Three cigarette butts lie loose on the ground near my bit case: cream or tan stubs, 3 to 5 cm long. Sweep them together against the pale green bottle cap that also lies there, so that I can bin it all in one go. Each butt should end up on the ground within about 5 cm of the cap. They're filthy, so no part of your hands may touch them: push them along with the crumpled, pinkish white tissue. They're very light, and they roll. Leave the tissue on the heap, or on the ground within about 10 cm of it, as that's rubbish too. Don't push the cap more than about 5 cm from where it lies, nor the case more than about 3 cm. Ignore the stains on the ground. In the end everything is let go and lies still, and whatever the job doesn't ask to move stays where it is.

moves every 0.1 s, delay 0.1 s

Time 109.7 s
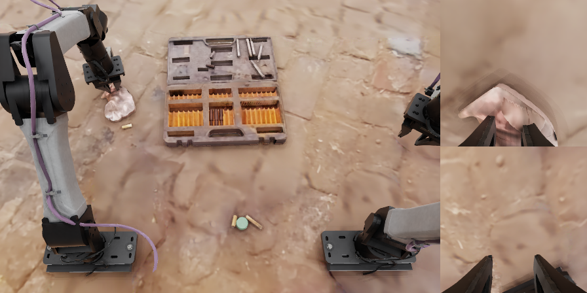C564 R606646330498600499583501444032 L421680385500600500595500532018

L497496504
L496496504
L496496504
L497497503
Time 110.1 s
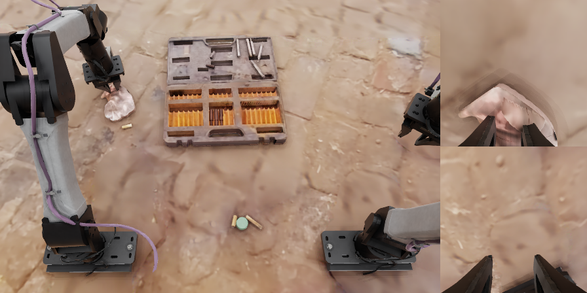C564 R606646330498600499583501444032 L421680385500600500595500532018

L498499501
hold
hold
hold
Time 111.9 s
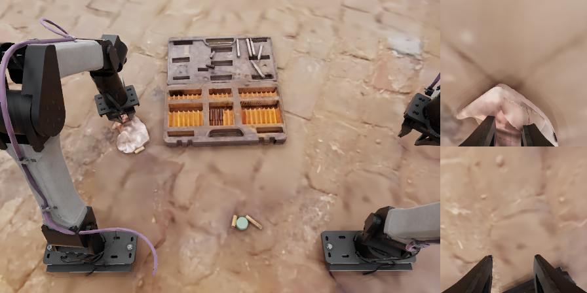C564 R606646330498600499583501444032 L434681358499600495592503538018

L519492470506482500500
L519493472506483500500
L521493471506482499500
L523494471506481499500
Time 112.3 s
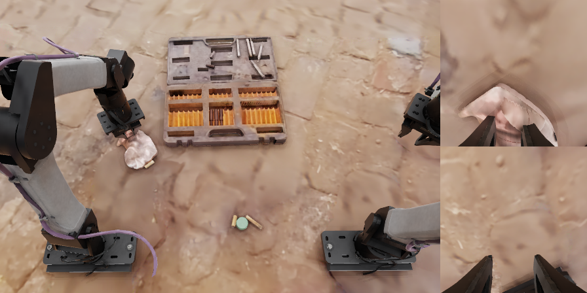C564 R606646330498600499583501444032 L439680346498600496585504552018

L522495472505482499500
L526495473504484499500
L530495474504485499500
L528496476504487499500
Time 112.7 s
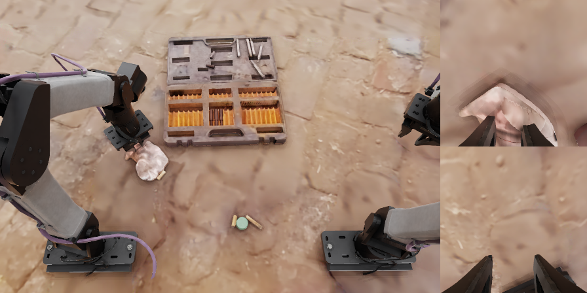C564 R606646330498600499583501444032 L445679338498600497577503563018

L531496477503491499500
L533497478503493499500
L532497480503495498500
L533498477503496498500
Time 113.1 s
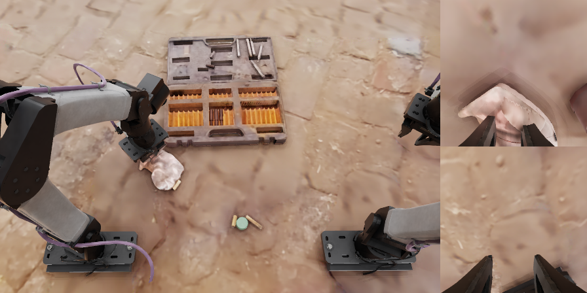C564 R606646330498600499583501444032 L457679330498600498573503569018

L534497477503496498500
L531497479503497499500
L533497478502497499500
L533497478502496499500
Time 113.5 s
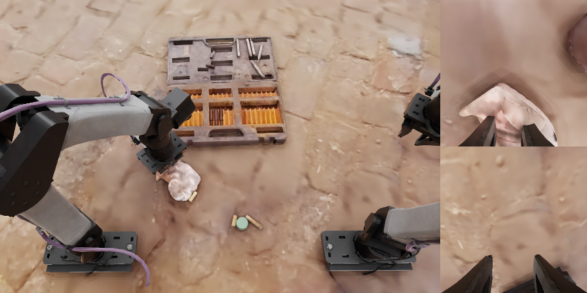C564 R606646330498600499583501444032 L468679323498600498572503569018

L531497481502496498500
L532498481502497498500
L529499483501497499500
L528500484501497499500
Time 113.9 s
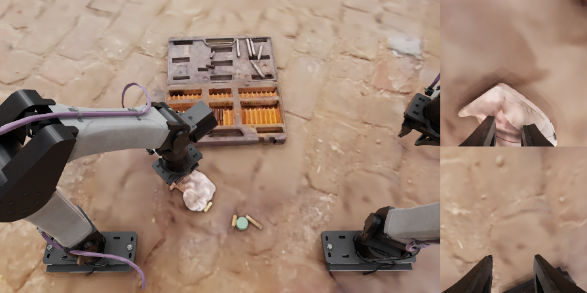C564 R606646330498600499583501444032 L477679317498600499572502570018

L524499486
L518499488
L515499490
L513499491
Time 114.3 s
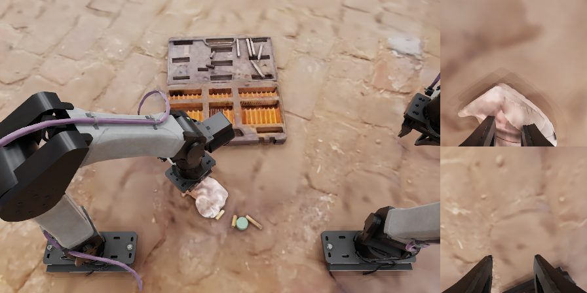C564 R606646330498600499583501444032 L485679313499600500571501571018

L511499492
L509499492
L508499492
L508500491
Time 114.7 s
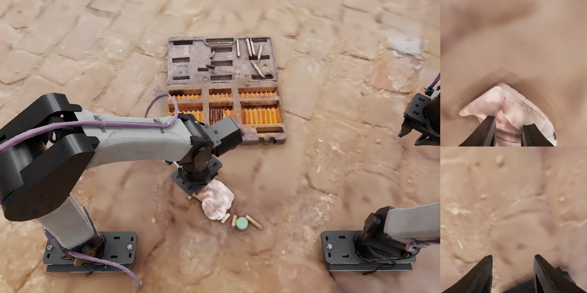C564 R606646330498600499583501444032 L488679311499600500570500572018

L507500492
L505500493
L503499495
L501499496
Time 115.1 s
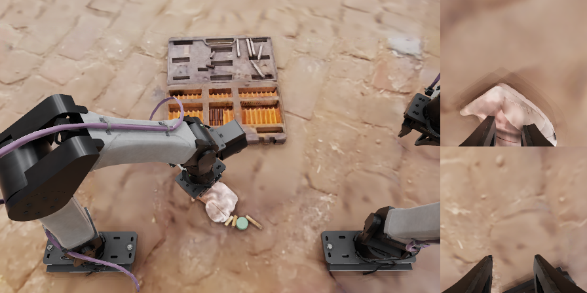C564 R606646330498600499583501444032 L490679310499600500569500572018

L501499496
L500499496
L500499496
L500499496
L499499497
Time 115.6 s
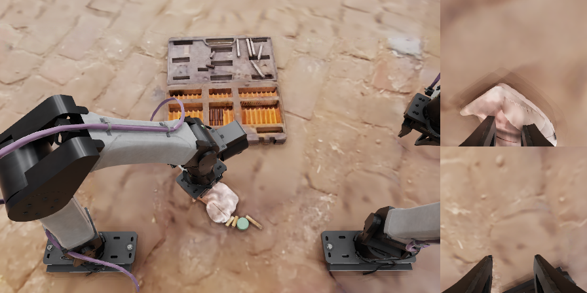C564 R606646330498600499583501444032 L491679310499600500570500572018

L499499498
hold
L498499499
hold
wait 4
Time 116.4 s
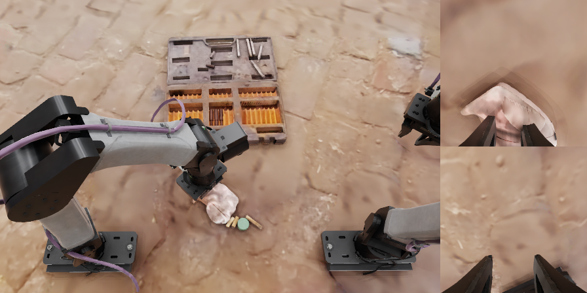C564 R606646330498600499583501444032 L491679309499600500570501571018

hold
hold
hold
hold
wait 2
